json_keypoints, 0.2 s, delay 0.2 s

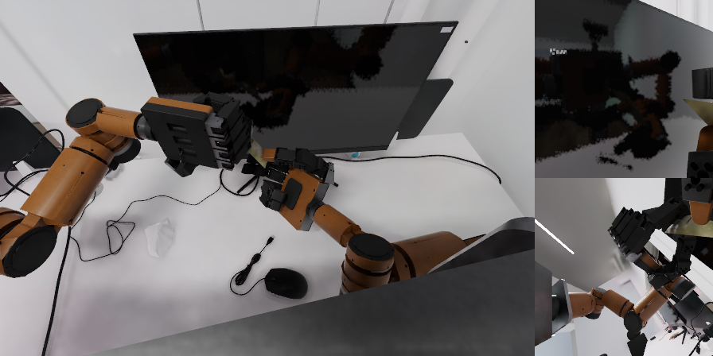R 476 -72 239, 27 72 64, -37 -53 76, 45, tips -96 -75 148, -99 -120 154, -76 -137 150, -37 -90 43, -19 -109 34. L 518 -48 323, 77 -59 -24, -35 -70 62, 3, tips -95 83 139, -82 93 135, -46 89 122, -37 91 42, -18 109 35. Base. Head -12 55. Camera 96 -13 705, 57 -12 -82, -21 -98 0
{"right": {"points": [444.3, -158.4, 162.4, 488.4, -54.3, 214.2, 464.2, -88.8, 263.4], "thumb": [-96.2, -75.0, 147.8], "index": [-99.2, -120.3, 154.2], "middle": [-75.5, -137.5, 149.9], "ring": [-37.1, -90.2, 43.2], "little": [-19.1, -109.0, 34.4]}, "left": {"points": [424.9, 23.0, 351.1, 513.6, -55.7, 329.8, 521.6, -39.7, 315.6], "thumb": [-95.5, 83.2, 139.3], "index": [-81.7, 93.0, 135.5], "middle": [-45.8, 88.8, 122.3], "ring": [-37.3, 90.8, 42.0], "little": [-18.5, 109.2, 35.1]}, "base": [0.0, 0.0, 0.000], "head": [-0.210, 0.958]}

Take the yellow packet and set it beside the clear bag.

{"right": {"points": [424.8, -188.6, 138.0, 469.3, -84.3, 189.9, 444.2, -121.6, 241.4], "thumb": [-96.0, -74.3, 148.5], "index": [-102.9, -124.9, 154.7], "middle": [-78.8, -142.0, 150.6], "ring": [-37.2, -90.4, 43.2], "little": [-19.3, -109.2, 34.1]}, "left": {"points": [419.6, 29.3, 350.1, 507.9, -48.7, 324.8, 515.3, -32.6, 311.3], "thumb": [-95.4, 83.1, 139.4], "index": [-81.5, 92.8, 135.6], "ring": [-37.5, 91.0, 41.7], "little": [-18.7, 109.4, 34.8]}, "head": [-0.208, 0.958]}
